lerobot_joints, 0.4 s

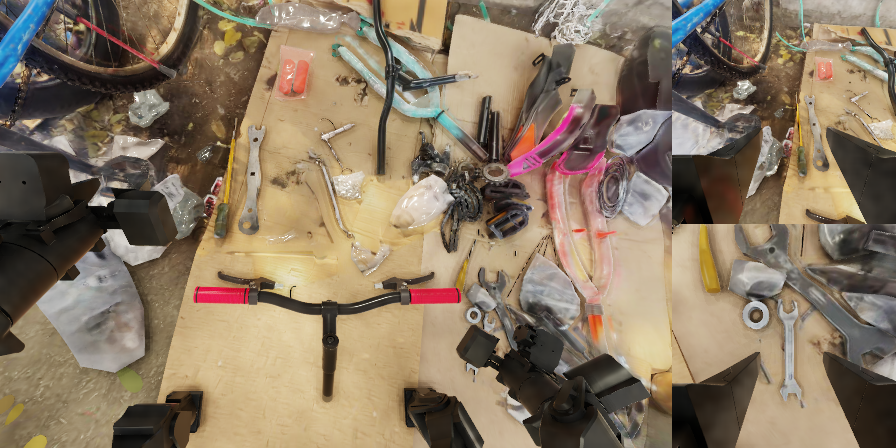R joints -61 56 29 -48 -9 -29, 111 -375 46, 27 -15 -95, -51 -86 -1, 58. L joints 0 69 73 -43 0 1, 351 228 285, 77 0 -64, -1 -100 -1, 59. Camera 216 -35 637, 24 -4 -97, 0 -100 4
{"right_j1.pos": -61.1, "right_j2.pos": 55.8, "right_j3.pos": 29.2, "right_j4.pos": -48.0, "right_j5.pos": -9.4, "right_j6.pos": -29.3, "right_grip.pos": 67, "left_j1.pos": 0.0, "left_j2.pos": 69.1, "left_j3.pos": 72.8, "left_j4.pos": -43.3, "left_j5.pos": 0.0, "left_j6.pos": 0.7, "left_grip.pos": 68}

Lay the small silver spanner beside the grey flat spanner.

{"right_j1.pos": -60.8, "right_j2.pos": 56.8, "right_j3.pos": 25.3, "right_j4.pos": -43.0, "right_j5.pos": -9.3, "right_j6.pos": -29.0, "right_grip.pos": 27, "left_j1.pos": 0.0, "left_j2.pos": 69.1, "left_j3.pos": 72.8, "left_j4.pos": -43.3, "left_j5.pos": 0.0, "left_j6.pos": 0.7, "left_grip.pos": 68}
